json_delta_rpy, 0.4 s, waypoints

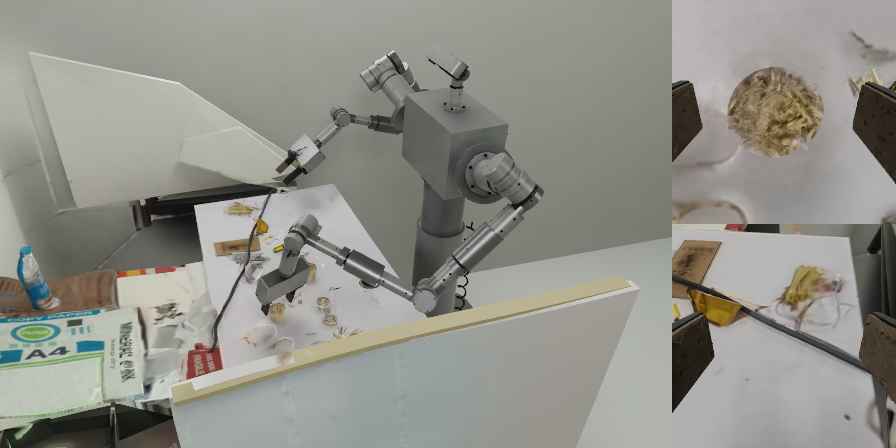R 371 -434 140, 79 1 -62, 2 -100 0, 78. L 558 143 59, 11 -33 -94, -94 -35 1, 78. Camera 858 1476 1267, -28 -78 -56, -94 34 0

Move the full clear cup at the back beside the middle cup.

{"right": {"rotation": {"roll": 0.0, "pitch": 0.0, "yaw": -0.1}}, "left": {"position": {"x": -0.1, "y": -0.4, "z": -8.7}}}
